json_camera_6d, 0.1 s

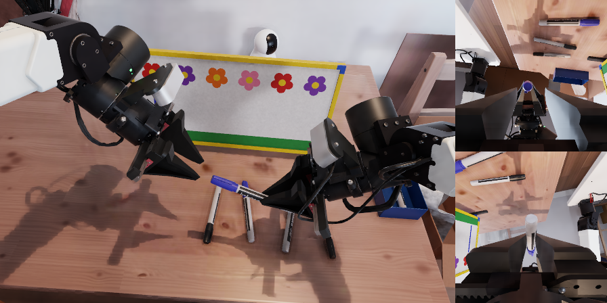R 63 72 489, -86 31 40, -14 62 -77, 12. L -51 22 474, 70 59 40, 12 -64 76, 34. Camera 586, 3 -65 -76
{"right": {"position": [0.063, 0.072, 0.489], "rotation": [0.485, 0.722, 0.493, -0.138, 0.620, -0.772], "gripper": 0.012}, "left": {"position": [-0.051, 0.022, 0.474], "rotation": [-0.706, 0.482, 0.519, 0.117, -0.644, 0.756], "gripper": 0.034}}

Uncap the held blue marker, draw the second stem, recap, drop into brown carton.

{"right": {"position": [0.062, 0.068, 0.485], "rotation": [0.471, 0.720, 0.509, -0.132, 0.628, -0.767], "gripper": 0.000}, "left": {"position": [-0.050, 0.026, 0.473], "rotation": [-0.705, 0.487, 0.515, 0.123, -0.632, 0.766], "gripper": 0.034}}
